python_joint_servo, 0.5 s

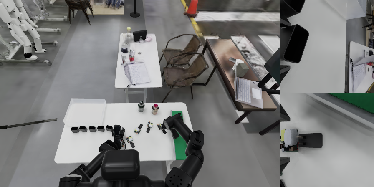R joints -64 -43 82 -64 113 -50 -9, 547 -320 42, 31 17 -94, -47 88 1, 63. L joints -16 14 -45 -78 42 12 44, 541 86 19, 85 6 -52, 7 -100 0, 69. Camera -62 -56 1307, 62 -4 -78, -3 -100 3
right.servo_j([-1.124, -0.750, 1.430, -1.125, 1.964, -0.878, -0.160])
right.gripper.move(0.063)
left.servo_j([-0.281, 0.250, -0.788, -1.353, 0.737, 0.216, 0.768])
left.gripper.move(0.069)

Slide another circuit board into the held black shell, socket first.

right.servo_j([-1.120, -0.742, 1.435, -1.112, 1.970, -0.868, -0.167])
left.servo_j([-0.321, 0.383, -0.879, -1.419, 0.788, 0.235, 0.598])
left.gripper.move(0.070)
